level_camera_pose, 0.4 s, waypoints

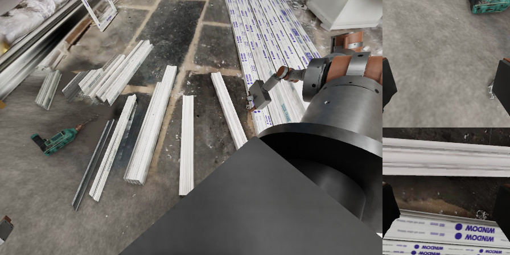R 362 847 744, -28 95 9, -18 -15 97, 72. L -720 762 70, -48 67 56, 76 0 64, 72. Base. Head -40 56. Camera 1056, 0 83 56, 100 0 0
R590712436472595509482485597072 L320690268452567556576500564072 B500500500 E500500

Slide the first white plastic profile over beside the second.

R591728436472596509482485597072 L320706268 E501500
